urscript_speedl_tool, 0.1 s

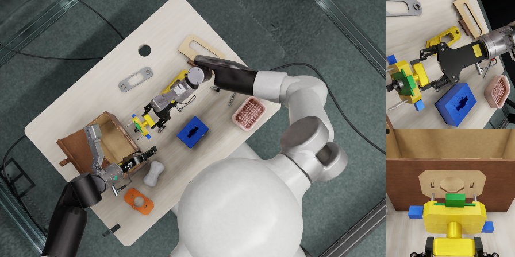R -153 1342 117, -70 48 -53, -61 0 79, 48. L -155 1217 0, 53 74 42, 76 -63 16, 67. Camera 1421, 0 100 6, 100 0 0

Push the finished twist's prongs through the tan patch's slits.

speedl(in_tool([0.008, -0.002, 0.015, 0.00, 0.00, 0.00]), a=5) # right
rq_move(244) # right
speedl(in_tool([0.000, 0.000, 0.000, 0.00, 0.00, 0.00]), a=5) # left
rq_move(5) # left
